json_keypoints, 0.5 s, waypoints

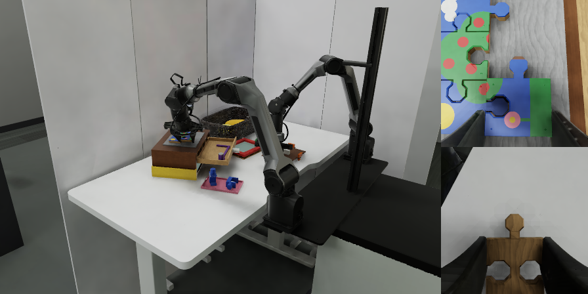R 207 13 42, -21 41 -89, 89 46 0, 39. L 470 203 137, 26 -46 -85, -87 -49 0, 45. Camera -441 1112 636, 59 -71 -38, -77 -64 1
{"right": {"points": [232.3, -35.5, 148.6, 180.7, 0.1, 42.2, 232.9, 26.9, 41.9]}, "left": {"points": [438.9, 258.1, 238.4, 442.0, 187.1, 136.5, 498.4, 218.7, 136.7]}}

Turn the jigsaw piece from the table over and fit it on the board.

{"right": {"points": [258.3, -15.2, 185.8, 211.7, 47.3, 91.4, 259.0, 53.5, 84.5]}, "left": {"points": [438.9, 258.1, 238.4, 445.3, 188.9, 136.5, 495.1, 216.8, 136.6]}}
